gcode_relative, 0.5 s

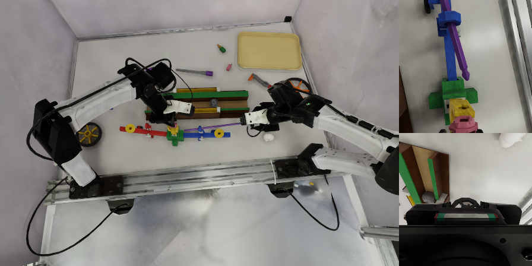R 175 -217 112, 20 51 -84, -96 -5 -26, 45. L 184 83 149, -24 -33 -91, -96 24 17, 21. Camera -145 5 885, 36 -2 -93, -9 -100 -2

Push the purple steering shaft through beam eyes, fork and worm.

T1 G91 G1 X2.7 Y2.0 Z0.7 A-0.3 B12.7 C-0.2 S0.6
T2 G91 G1 X-1.7 Y4.0 Z1.0 A-3.8 B-5.9 C1.5 S17.6
